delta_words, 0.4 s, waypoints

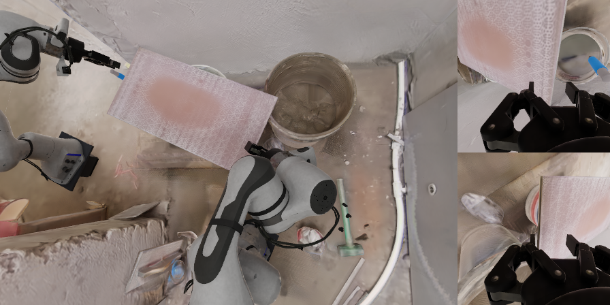R -57 781 132, -43 80 42, -74 -58 35, 63. L -596 784 477, 60 80 -6, -73 58 35, 63. Camera 1150, -19 97 16, 98 19 0

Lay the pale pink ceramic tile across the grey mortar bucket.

R left 28 down 52 away 29 tipaway 1 cw 1 open 1 L right 38 down 52 near 8 tipnear 1
